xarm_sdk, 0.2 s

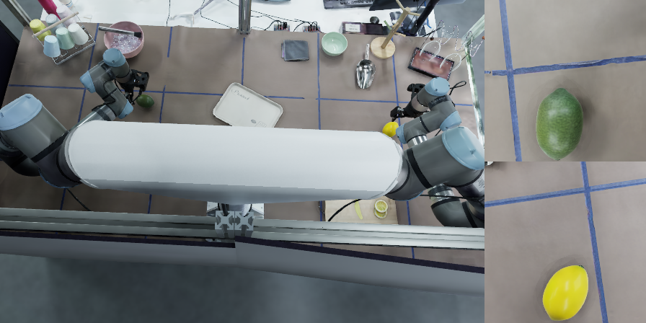R 424 -749 142, -2 0 -100, -14 -99 0, 88. L 526 496 108, -1 0 -100, -99 13 1, 88. Camera -267 -22 1628, 30 0 -95, 3 -100 1
right.set_servo_cartesian([423.6, -748.8, 142.1, 179.8, 1.1, -8.0])
right.set_gripper_position(850)
left.set_servo_cartesian([525.8, 496.1, 107.8, 179.7, 0.0, -97.4])
left.set_gripper_position(850)

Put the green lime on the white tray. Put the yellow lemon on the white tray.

right.set_servo_cartesian([398.4, -732.6, 109.2, 179.9, 0.2, -17.6])
left.set_servo_cartesian([525.7, 496.2, 107.8, 179.8, 0.0, -97.4])
